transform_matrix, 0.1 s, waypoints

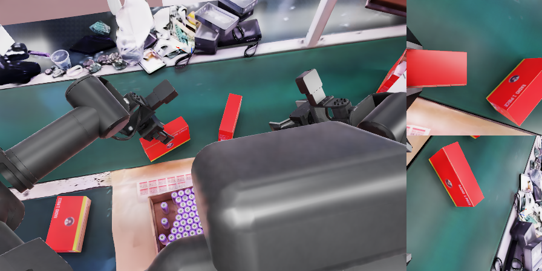R 433 -227 153, 61 36 -71, 51 -86 -1, 107. L 467 116 94, 14 -41 -90, -92 -39 3, 44. Camera 16 78 852, 48 -9 -87, -18 -98 0
right matrix: 0.613 0.506 0.607 0.433 0.355 -0.862 0.361 -0.227 0.706 -0.005 -0.708 0.153; gripper: 0.107
left matrix: 0.366 -0.920 0.141 0.467 -0.823 -0.390 -0.412 0.116 0.434 0.034 -0.900 0.094; gripper: 0.044

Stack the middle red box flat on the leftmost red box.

right matrix: 0.606 0.520 0.602 0.434 0.365 -0.854 0.371 -0.226 0.707 -0.005 -0.707 0.153
left matrix: 0.492 -0.860 0.133 0.467 -0.731 -0.492 -0.473 0.122 0.472 0.135 -0.871 0.107; gripper: 0.038
